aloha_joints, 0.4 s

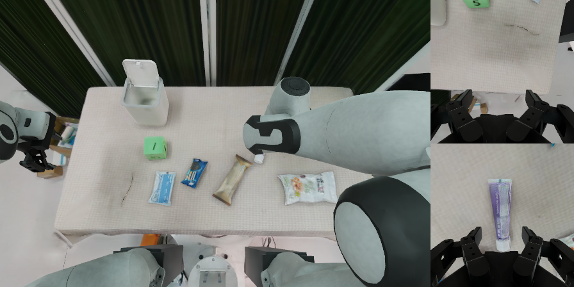R joints 12 7 -4 -147 1 154 -13, 449 -190 87, 0 0 -100, -43 -90 0, 65. L joints 19 -20 16 -151 7 132 70, 334 480 225, 1 0 -100, -100 -7 -1, 85. Camera 104 -5 870, 39 1 -92, 2 -100 0
[0.325, -0.345, 0.284, -2.630, 0.124, 2.298, 1.220, 1.00, 0.208, 0.124, -0.069, -2.558, 0.022, 2.683, -0.225, 0.76]

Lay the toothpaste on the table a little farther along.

[0.337, -0.348, 0.302, -2.613, 0.130, 2.276, 1.250, 1.00, 0.203, 0.131, -0.065, -2.557, 0.025, 2.689, -0.230, 0.76]
